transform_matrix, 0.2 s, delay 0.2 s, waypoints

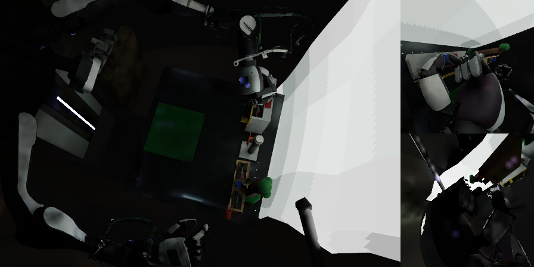R 529 -290 184, 34 87 -35, -76 3 -65, 27, tips 19 99 73, 20 46 77, 16 74 8, 35 72 0, 51 73 -14. L 648 183 182, 45 4 -89, 9 -100 0, 13, tips 32 -88 66, 30 -47 67, 21 -72 11, 36 -69 -3, 50 -67 -14. Camera 531 -268 1162, -7 25 -97, 97 26 0
right matrix: 0.560 -0.757 0.338 0.529 -0.488 0.028 0.872 -0.290 -0.670 -0.653 -0.354 0.184; gripper: 0.027; thumb: 0.019 0.099 0.073; index: 0.020 0.046 0.077; middle: 0.016 0.074 0.008; ring: 0.035 0.072 0.000; little: 0.051 0.073 -0.014
left matrix: 0.888 0.090 0.452 0.648 0.081 -0.996 0.041 0.183 0.453 0.000 -0.891 0.182; gripper: 0.013; thumb: 0.032 -0.088 0.066; index: 0.030 -0.047 0.067; middle: 0.021 -0.072 0.011; ring: 0.036 -0.069 -0.003; little: 0.050 -0.067 -0.014

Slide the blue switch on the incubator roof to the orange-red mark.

right matrix: 0.555 -0.759 0.339 0.529 -0.493 0.027 0.869 -0.290 -0.669 -0.650 -0.360 0.184; gripper: 0.032; thumb: 0.019 0.098 0.073; little: 0.052 0.073 -0.014
left matrix: 0.889 0.087 0.450 0.647 0.079 -0.996 0.038 0.179 0.452 0.002 -0.892 0.182; gripper: 0.000
